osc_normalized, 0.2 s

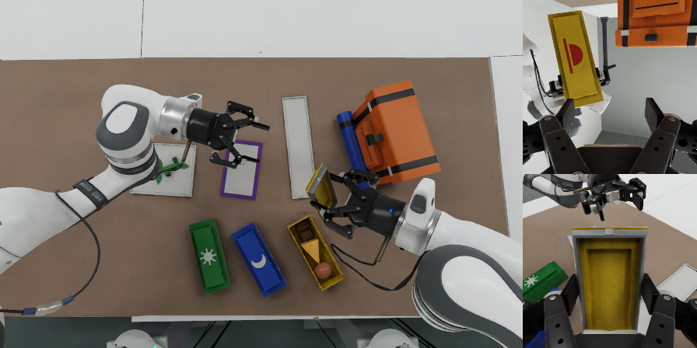R 492 -133 257, 40 80 -45, 85 -51 -14, 68. L 592 -9 257, -29 -96 -4, 96 -29 2, 74. Camera 450 -11 870, 12 1 -99, -1 -100 -1

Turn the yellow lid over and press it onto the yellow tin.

[0.095, 0.106, 0.066, 0.103, -0.095, 0.066, 0.35, 0.000, -0.002, 0.000, -0.004, 0.008, 0.006, -0.69]
